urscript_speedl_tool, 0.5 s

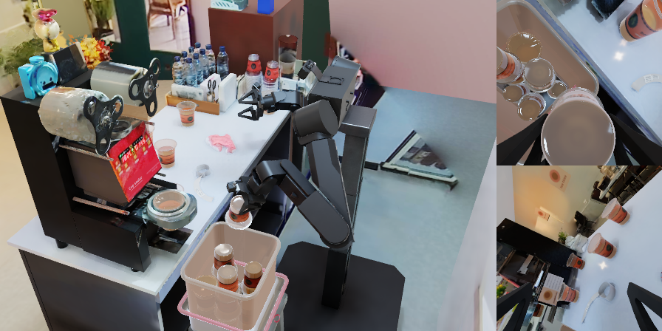R -31 902 1739, -97 9 -22, -4 86 50, 99. L -33 1005 1234, -55 83 10, -35 -33 88, 61. Camera 1118, 0 56 83, 100 0 0

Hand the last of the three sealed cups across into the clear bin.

speedl(in_tool([-0.001, 0.002, -0.001, 0.00, 0.00, 0.00]), a=5) # right
rq_move(0) # right
speedl(in_tool([-0.038, -0.084, 0.006, 0.32, 0.05, 0.15]), a=5) # left
rq_move(204) # left
